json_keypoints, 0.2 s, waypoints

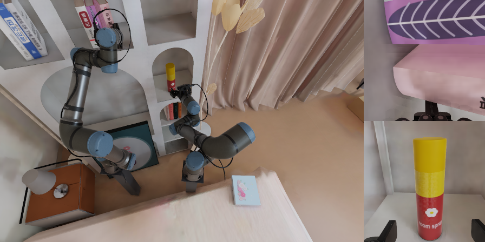R 488 -143 1193, 86 43 -26, 45 -89 0, 88. L 489 182 1569, 86 20 -47, 46 11 88, 1. Camera -476 -264 2142, 57 5 -82, 9 -100 0
{"right": {"points": [383.8, -195.1, 1223.9, 463.4, -95.3, 1192.4, 511.6, -191.6, 1192.9]}, "left": {"points": [386.3, 157.5, 1625.6, 494.0, 183.1, 1578.2, 484.7, 180.7, 1560.1]}}

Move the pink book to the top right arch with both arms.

{"right": {"points": [383.8, -195.2, 1224.0, 463.4, -95.3, 1192.6, 511.6, -191.6, 1193.0]}, "left": {"points": [382.2, 152.4, 1635.7, 489.6, 178.0, 1587.9, 480.5, 175.8, 1570.2]}}
